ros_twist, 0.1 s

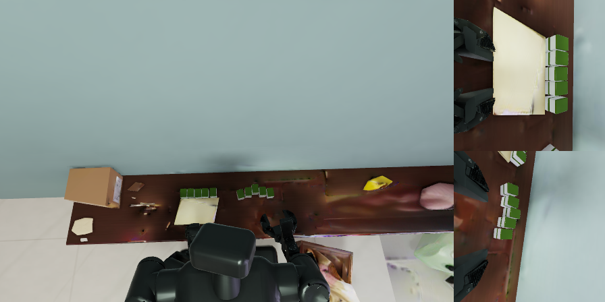R 267 -230 137, 80 12 -59, 15 -99 1, 82. L 231 137 8, 65 -1 -76, -2 -100 0, 51. Camera 72 -7 1395, 38 -1 -93, -5 -100 -1

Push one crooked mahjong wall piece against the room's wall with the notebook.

right_twist: {linear: {x: 0.000, y: 0.000, z: 0.000}, angular: {x: 0.00, y: 0.00, z: 0.00}}
right_gripper: {position: 0.082}
left_twist: {linear: {x: 0.122, y: 0.003, z: 0.002}, angular: {x: 0.00, y: 0.00, z: 0.00}}
left_gripper: {position: 0.051}
